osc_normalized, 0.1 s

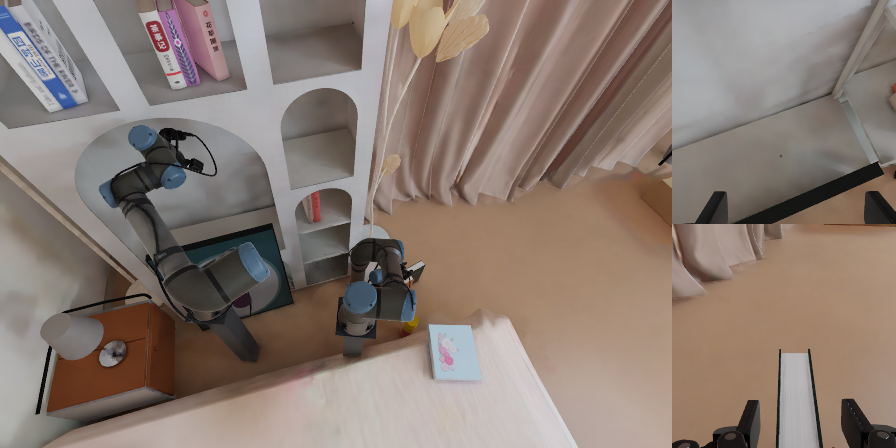R 525 -622 300, 51 -72 -47, -81 -58 1, 56. L 373 375 1215, 46 1 -89, 2 -100 0, 88. Camera -476 -264 2142, 57 5 -82, 9 -100 0

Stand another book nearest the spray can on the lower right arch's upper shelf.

[0.004, -0.010, -0.024, 0.000, 0.000, 0.000, -0.29, 0.000, 0.000, 0.000, 0.000, 0.000, 0.000, -1.00]
